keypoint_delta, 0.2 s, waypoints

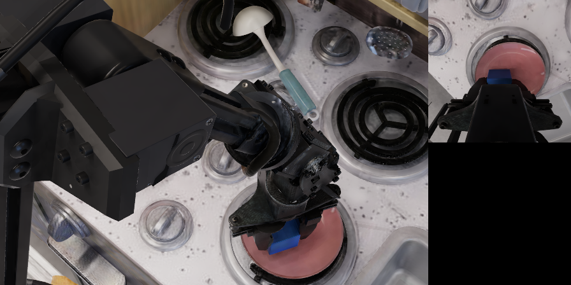R 61 616 242, 0 100 1, 95 0 30, 29. Camera 667, 0 88 47, 100 0 0

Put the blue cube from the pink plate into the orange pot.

R485470510529501510474500491
